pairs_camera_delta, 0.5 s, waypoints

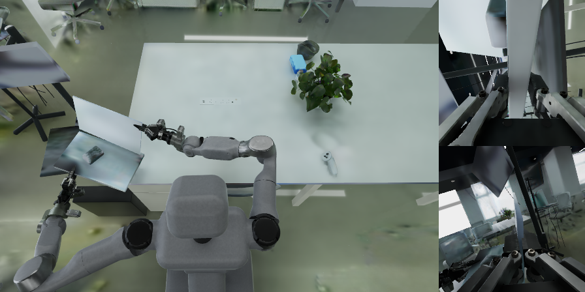R -409 -103 1186, -94 -35 -3, 24 -71 66, 7. L -741 118 1248, 3 -86 51, -20 50 84, 24. Camera 1325, 1 -48 -88

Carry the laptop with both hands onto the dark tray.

R: position x=-61 y=+24 z=+13 rotation rx=-0.2 ry=-1.7 rz=+0.1 grip=-7 | L: position x=-64 y=+14 z=+1 rotation rx=+0.3 ry=-2.2 rz=+0.3 grip=-24
